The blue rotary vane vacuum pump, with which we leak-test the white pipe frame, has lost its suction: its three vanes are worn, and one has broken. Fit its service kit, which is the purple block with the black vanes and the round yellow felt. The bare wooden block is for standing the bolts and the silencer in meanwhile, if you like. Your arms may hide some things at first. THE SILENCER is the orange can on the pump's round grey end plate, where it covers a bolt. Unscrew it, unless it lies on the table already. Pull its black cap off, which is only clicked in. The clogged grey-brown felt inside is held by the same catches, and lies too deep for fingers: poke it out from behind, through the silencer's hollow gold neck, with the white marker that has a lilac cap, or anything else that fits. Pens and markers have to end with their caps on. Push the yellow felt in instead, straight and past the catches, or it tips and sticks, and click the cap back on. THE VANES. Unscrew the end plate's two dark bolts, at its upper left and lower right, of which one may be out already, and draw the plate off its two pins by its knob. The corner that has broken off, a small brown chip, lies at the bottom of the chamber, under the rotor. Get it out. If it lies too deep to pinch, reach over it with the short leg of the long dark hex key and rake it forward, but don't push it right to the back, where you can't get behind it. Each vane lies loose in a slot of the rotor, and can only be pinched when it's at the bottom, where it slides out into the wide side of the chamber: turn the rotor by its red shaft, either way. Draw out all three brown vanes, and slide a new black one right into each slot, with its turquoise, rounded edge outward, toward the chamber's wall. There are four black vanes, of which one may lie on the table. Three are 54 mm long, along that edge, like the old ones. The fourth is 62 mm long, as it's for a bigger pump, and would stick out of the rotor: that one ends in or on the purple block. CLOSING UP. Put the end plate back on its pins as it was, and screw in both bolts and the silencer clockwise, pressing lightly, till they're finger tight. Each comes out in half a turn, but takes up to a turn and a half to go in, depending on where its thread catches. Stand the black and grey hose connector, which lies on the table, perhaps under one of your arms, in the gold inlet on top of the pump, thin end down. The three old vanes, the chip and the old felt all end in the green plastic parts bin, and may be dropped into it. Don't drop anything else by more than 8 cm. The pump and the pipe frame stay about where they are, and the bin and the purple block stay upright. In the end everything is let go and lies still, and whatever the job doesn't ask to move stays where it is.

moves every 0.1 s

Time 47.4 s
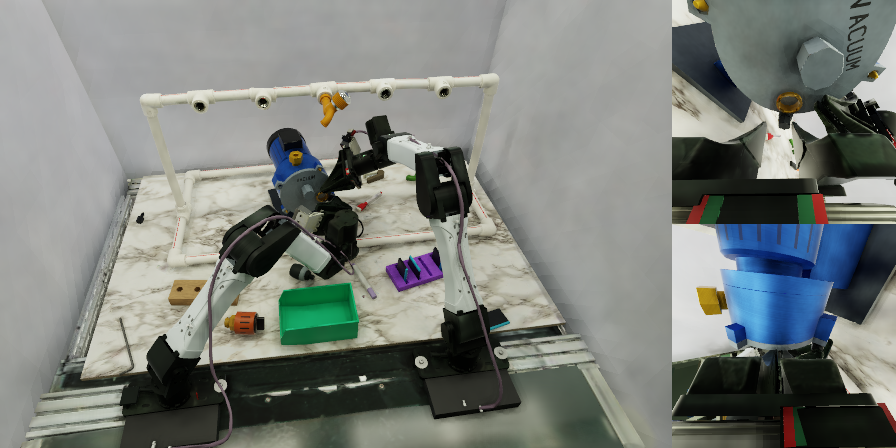C544 R491682474408540503540589524000 L496697475464500593535407514039

R497482513512501503500 L502493497
R497482513512501503500 L503490497494501519500
R497482513512501503500 L503489498486501537500
R497482513512501503500 L504489498480500554500
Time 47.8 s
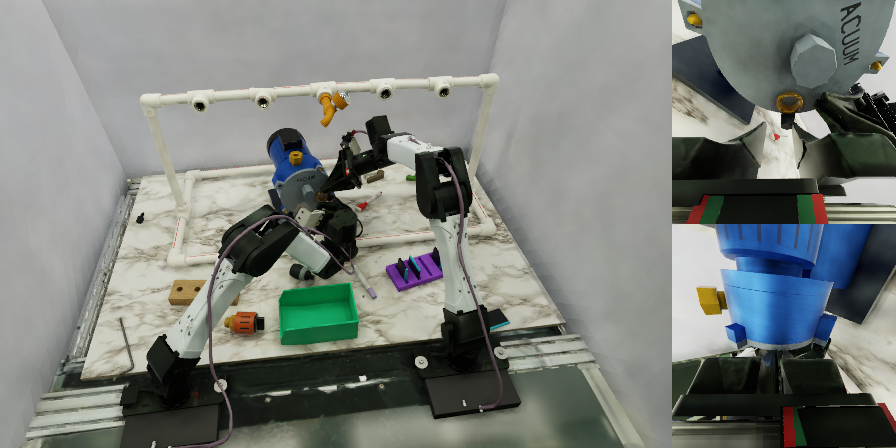C544 R491682474408540503540589524000 L495697475465500594549415518039

R497482513512501503500 L504489499476500563500
R497482513512501503500 L505490500474499568500
R497482513512501503500 L504491499473499571500
R497482513512501503500 L504492500480499553500
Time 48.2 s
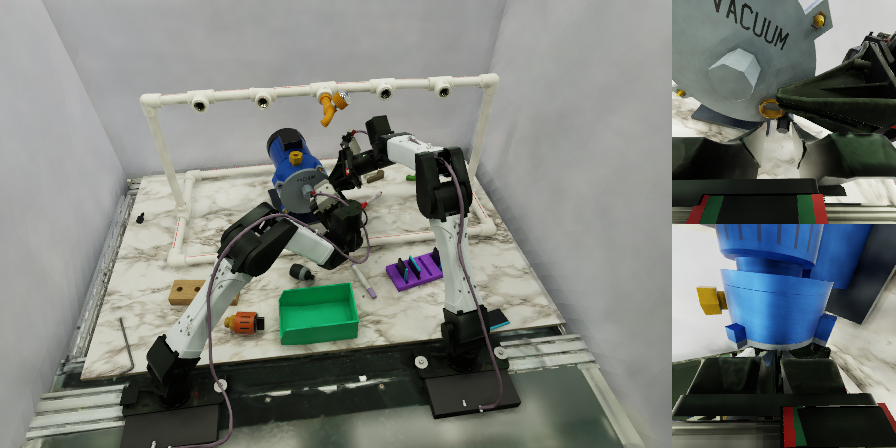C544 R491682474408540503540589524000 L495694476465499594586460532039

R497482513512501503500 L503498501486499536500
R497482513512501503500 L502504500491499521500
R497482513512501503500 L503505500494499512500
R497482513512501503500 L504504500497499508500
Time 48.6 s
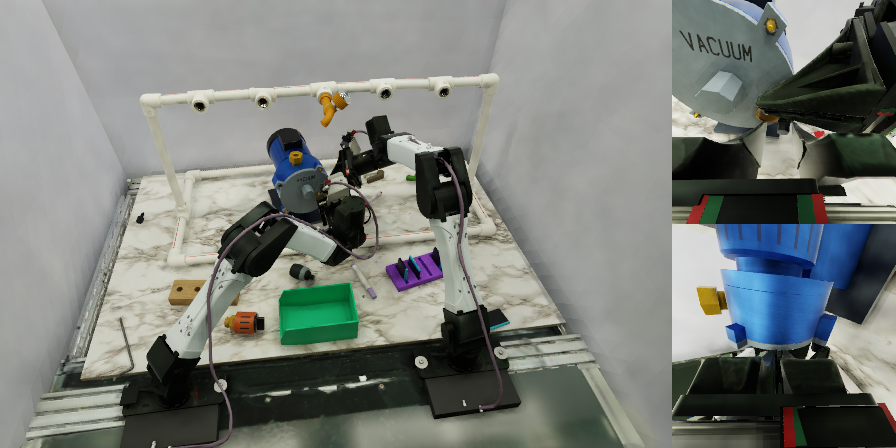C544 R491682474408540503540589524000 L495693476465499594592482534039

R497482513512501503500 L504504500498499505500
R497482513512501503500 L504504500498499504500
R497482513512501503500 L504504501499499503500
R497482513512501503500 L504503500
